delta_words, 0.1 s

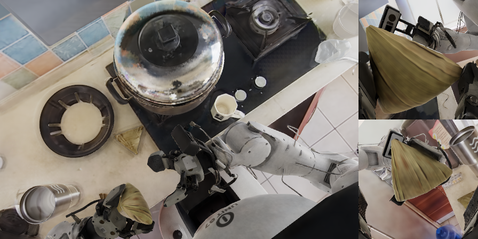R -59 572 -38, -91 -12 -39, -37 65 66, 120. L -94 580 -93, 80 -42 42, 58 36 -73, 97. Camera 870, 0 98 19, 100 0 0

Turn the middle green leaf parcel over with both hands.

R left 20 down 8 near 14 tipnear 1 ccw 1 tipright 1 L right 0 tipaway 0 close 6
